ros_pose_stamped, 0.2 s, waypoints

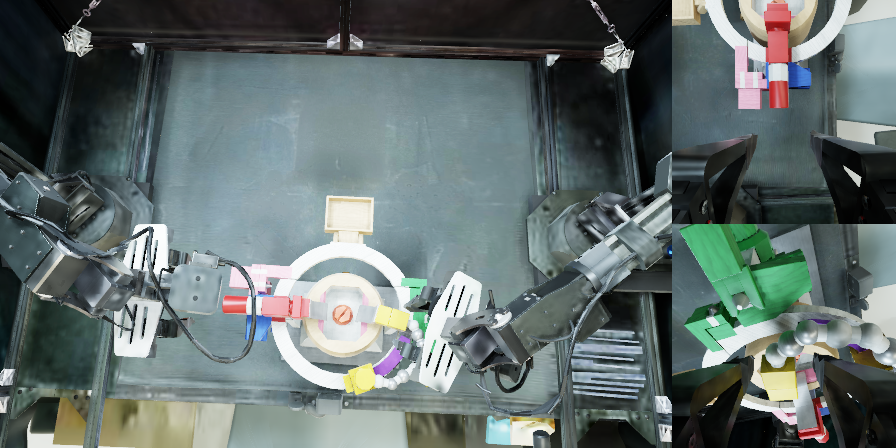R -190 -105 249, 10 38 -92, -94 35 4, 45. L -174 190 324, -1 -33 -94, -100 3 0, 44. Camera -254 -10 1008, 27 1 -96, 4 -100 0
right_pose: {position: {x: -0.1897, y: -0.1045, z: 0.2488}, orientation: {x: -0.555, y: 0.808, z: 0.128, w: 0.152}}
right_gripper: {position: 0.0447}
left_pose: {position: {x: -0.1737, y: 0.1904, z: 0.3236}, orientation: {x: 0.686, y: -0.708, z: 0.118, w: 0.118}}
left_gripper: {position: 0.0439}

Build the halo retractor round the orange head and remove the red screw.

right_pose: {position: {x: -0.1852, y: -0.1035, z: 0.2497}, orientation: {x: -0.552, y: 0.809, z: 0.128, w: 0.158}}
right_gripper: {position: 0.0455}
left_pose: {position: {x: -0.1734, y: 0.1906, z: 0.3238}, orientation: {x: 0.686, y: -0.708, z: 0.117, w: 0.120}}
left_gripper: {position: 0.0454}
